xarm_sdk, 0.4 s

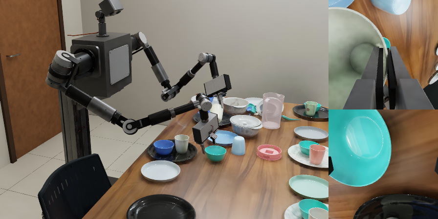R 594 -29 95, 11 26 -96, -37 -89 -28, 82. L 601 221 233, 34 -50 -80, 81 -28 52, 2. Camera 946 -1679 907, -32 88 -34, 94 34 0
right.set_servo_cartesian([594.2, -29.1, 95.1, -163.8, 0.1, -22.5])
right.set_gripper_position(850)
left.set_servo_cartesian([601.0, 221.2, 232.7, 147.0, 18.1, 59.7])
left.set_gripper_position(24)

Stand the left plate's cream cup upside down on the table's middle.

right.set_servo_cartesian([594.7, -31.1, 93.2, -163.8, 0.1, -22.7])
right.set_gripper_position(849)
left.set_servo_cartesian([591.3, 167.7, 284.8, 140.8, 30.0, 56.2])
left.set_gripper_position(0)
